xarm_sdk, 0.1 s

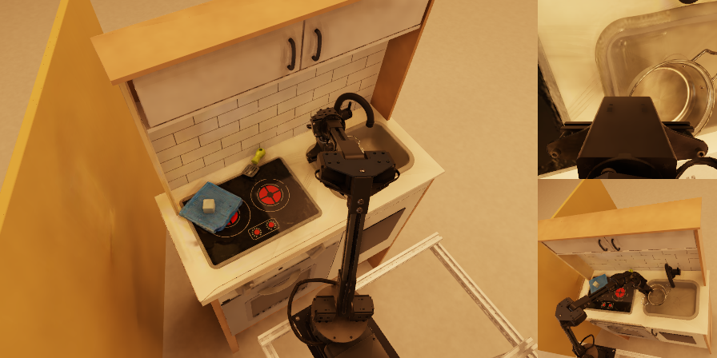R 313 -186 109, -3 -15 -99, -15 -98 16, 6. Camera -103 195 844, 49 -26 -83, -47 -88 0
arm.set_servo_cartesian([312.7, -186.4, 109.2, 170.9, 0.4, -8.8])
arm.set_gripper_position(90)

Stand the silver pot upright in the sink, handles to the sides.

arm.set_servo_cartesian([317.2, -216.7, 110.7, 169.6, -0.8, -18.3])
arm.set_gripper_position(0)
